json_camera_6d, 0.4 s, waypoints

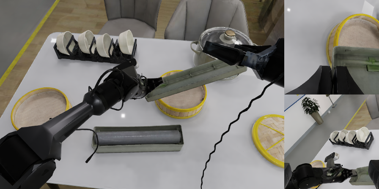R 160 -85 387, -66 -46 60, 71 -11 70, 89. L 8 -14 704, 26 3 97, 91 -34 -23, 1. Camera 734, 0 -59 -81
{"right": {"position": [0.160, -0.085, 0.387], "rotation": [0.255, -0.881, -0.398, 0.710, -0.109, 0.696], "gripper": 0.089}, "left": {"position": [0.008, -0.014, 0.704], "rotation": [-0.323, -0.939, 0.120, 0.910, -0.343, -0.232], "gripper": 0.001}}

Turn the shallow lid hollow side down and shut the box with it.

{"right": {"position": [0.160, -0.085, 0.387], "rotation": [0.256, -0.881, -0.397, 0.710, -0.107, 0.696], "gripper": 0.090}, "left": {"position": [0.029, -0.023, 0.642], "rotation": [-0.476, -0.798, 0.368, 0.701, -0.598, -0.390], "gripper": 0.000}}
